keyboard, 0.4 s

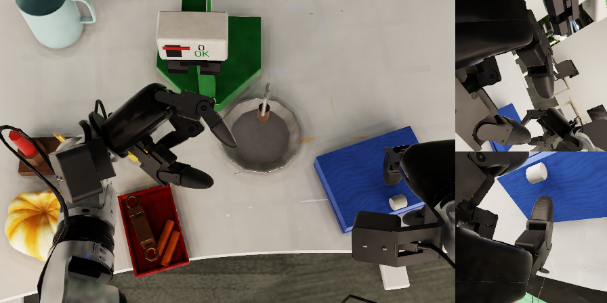R 223 704 197, -1 100 -1, -35 0 94, 38, tips 2 58 132, 0 107 127, -44 44 62. L -12 565 199, 87 24 -43, -48 57 -67, 39, tips 15 -57 131, 14 -102 134, -33 -36 59. Camera 777, 0 94 35, 100 0 0

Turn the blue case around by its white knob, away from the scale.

R> a1 f15 s1 k1 e1 l1 x38 thumb 2 13 -3 index 2 -10 -2 L> z6
